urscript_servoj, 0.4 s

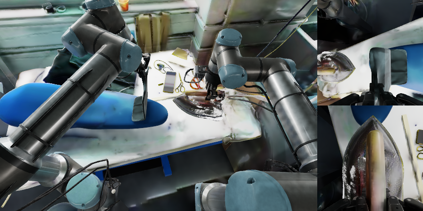R joints 91 -99 107 -98 -90 89, 416 -164 268, 0 0 -100, 100 3 0, 30. L joints 60 -102 96 -94 -108 -30, 413 126 393, -1 -34 -94, 2 94 -34, 9. Camera -126 40 972, 56 2 -83, 5 -100 1
servoj([1.5881, -1.7346, 1.8692, -1.7040, -1.5680, 1.5611]) # right
rq_move(168) # right
servoj([1.0440, -1.7745, 1.6673, -1.6396, -1.8785, -0.5307]) # left
rq_move(229) # left

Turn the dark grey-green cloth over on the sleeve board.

rq_move(254) # right
servoj([1.0264, -1.7668, 1.6192, -1.6117, -1.8833, -0.5504]) # left
rq_move(254) # left
